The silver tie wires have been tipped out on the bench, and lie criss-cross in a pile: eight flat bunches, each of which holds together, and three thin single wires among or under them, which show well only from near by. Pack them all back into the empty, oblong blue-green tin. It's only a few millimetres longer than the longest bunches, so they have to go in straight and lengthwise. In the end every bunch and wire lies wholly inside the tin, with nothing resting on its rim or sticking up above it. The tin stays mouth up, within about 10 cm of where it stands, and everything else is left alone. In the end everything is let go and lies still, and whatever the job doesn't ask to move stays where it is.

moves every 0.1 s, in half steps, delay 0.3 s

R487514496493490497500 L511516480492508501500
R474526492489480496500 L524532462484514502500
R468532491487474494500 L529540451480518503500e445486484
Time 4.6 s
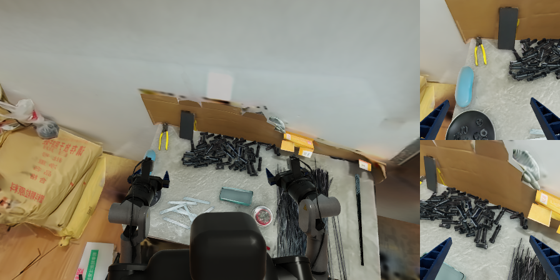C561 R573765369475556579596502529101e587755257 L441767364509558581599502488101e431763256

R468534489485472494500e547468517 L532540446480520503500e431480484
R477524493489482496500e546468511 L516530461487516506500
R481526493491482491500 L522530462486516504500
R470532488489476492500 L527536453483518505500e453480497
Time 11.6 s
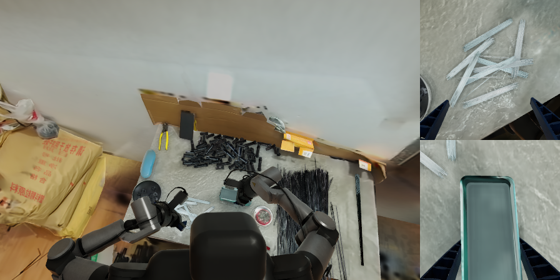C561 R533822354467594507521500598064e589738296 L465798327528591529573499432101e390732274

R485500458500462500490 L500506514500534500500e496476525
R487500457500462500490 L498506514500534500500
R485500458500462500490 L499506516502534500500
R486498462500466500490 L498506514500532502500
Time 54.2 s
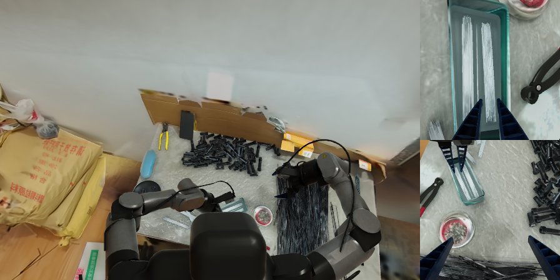C561 R572787355441581500501500600098e610710292 L517824329551586491537469412018e431731310

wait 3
L499476506
L496454513
L481450519506510497500
L466460513510520498500
L455480507510524498500
L452488503512530496500
L447496500514530496500
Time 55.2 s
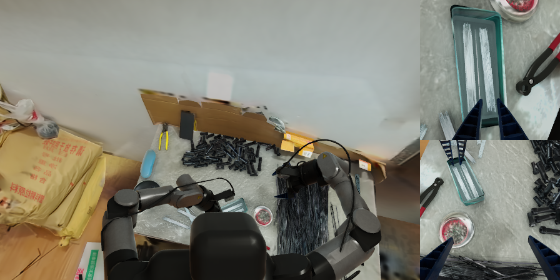C561 R572787355441581500501500600098e610710292 L514817331550586490531471409017e428727312

L447496498514530496500
L447496496512530496505
L447496498511530494505e464508479
L447496498511532492505e464510477
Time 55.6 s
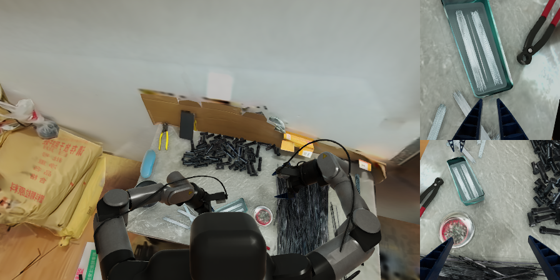C561 R572787355441581500501500600098e610710292 L504815331549586487509480402017e421725310

L447498498511530492500
L468498503505514495500
L470500503503514495500
L468498503507520495500
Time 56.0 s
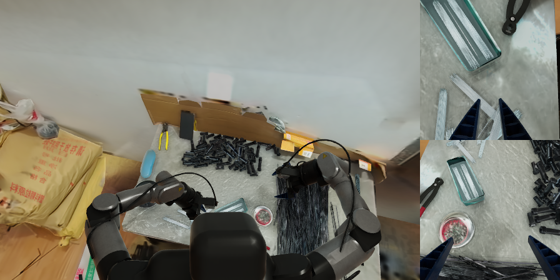C561 R572787355441581500501500600098e610710292 L493815330549585482483489402023e414725307

L462500506505516495500
L478500503504508497500
L483500505502504498500
L482498503504508497500
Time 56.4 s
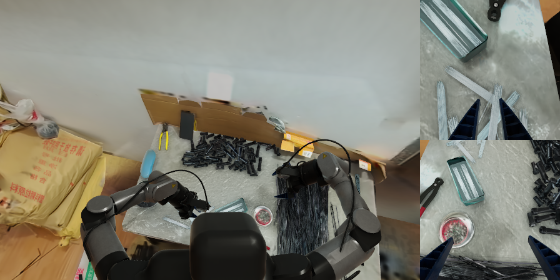C561 R572787355441581500501500600098e610710292 L487814329549584479469494405024e411725305

L480500503504508497500
L483500505502506498500
L484500504502506498500
L484500504502506498500
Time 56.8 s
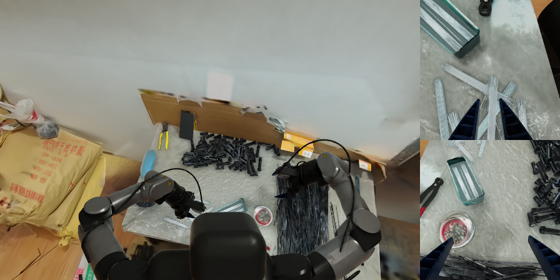C561 R572787355441581500501500600098e610710292 L483814329549584477462497408024e409725304

L484500502502504498500
L486500504502502498500
L490500504
L495500505
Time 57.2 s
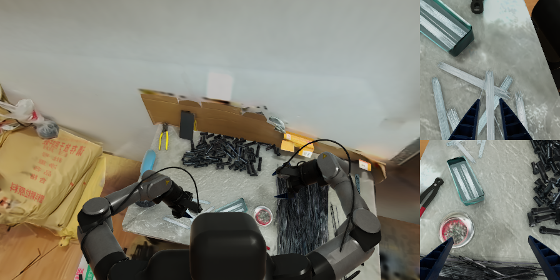C561 R572787355441581500501500600098e610710292 L481814329549583475456499410024e409725304

L497500505
L497500505
L497500505
L497500505
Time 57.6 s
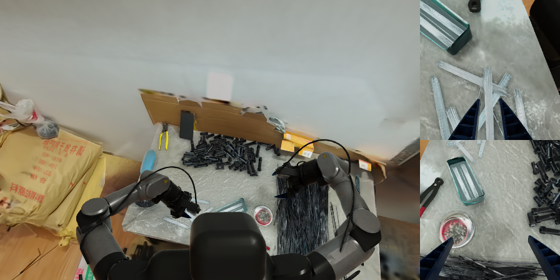C561 R572787355441581500501500600098e610710292 L480814329550583475455500411024e408725303

L496500503
hold
hold
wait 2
L502520502
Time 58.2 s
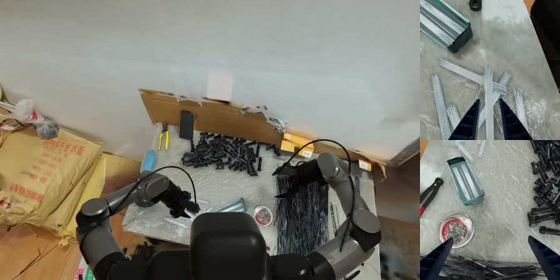C561 R572787355441581500501500600098e610710292 L479814330550583475456500410024e408725303

L502542502
L502546498
L499542496
L500532498
L499526496
L500514498500502502477
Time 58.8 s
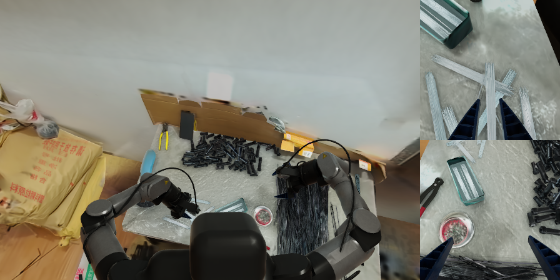C561 R572787355441581500501500600098e610710292 L480822330550583476456501410024e411729303

L501506496500502500477
L502500498500500500489
L500500498498500500490
L500500498500500500490
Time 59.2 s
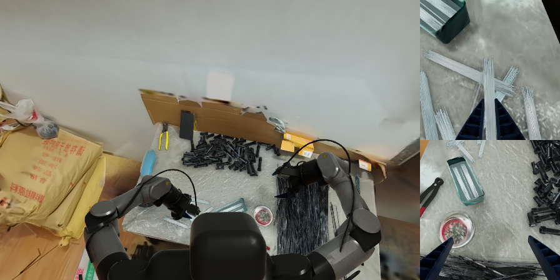C561 R572787355441581500501500600098e610710292 L479825330550583476455501411012e413731303

hold
L502482498503502506490
L502462498504502510490
L505454503509500517490
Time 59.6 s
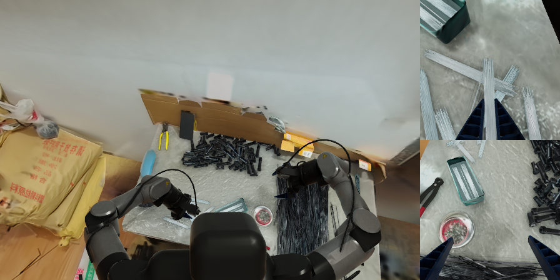C561 R572787355441581500501500600098e610710292 L479825330550583476456500410012e413730303

L503460504514498522490
L514472502510498513490e497480509
L521484503503494504490e502500502
L522492501500492500490
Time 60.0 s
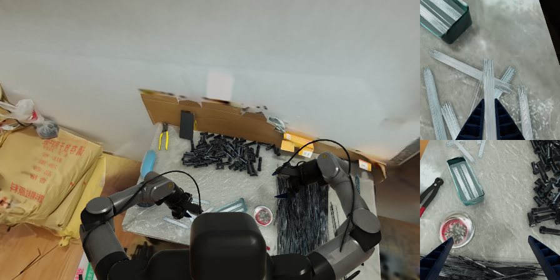C561 R572787355441581500501500600098e610710292 L479819330542589480458499409012e410725304

L520494499500494498490
L516494500500496498490
L514494502500496500490
L516494501502494500490
